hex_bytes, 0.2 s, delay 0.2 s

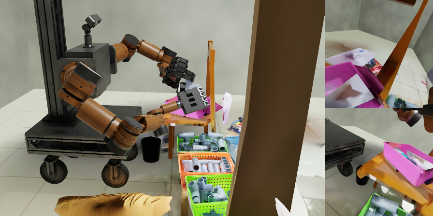R 168 576 1780, -18 37 91, -94 -34 -5, 59, tips -93 -72 150, -110 -134 154, -85 -150 152, -37 -90 43, -19 -109 35. L 168 502 1846, 82 56 -9, 45 -74 -49, 36, tips -97 74 149, -103 124 150, -68 127 146, -36 90 43, -18 109 35. Camera 973, 0 34 94, 100 0 0

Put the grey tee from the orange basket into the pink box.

8037FE7DA8008008009D680080080080080080080080080080080080080080080080F8007F7800800800C5E800800800800800800800800800800800800800800800
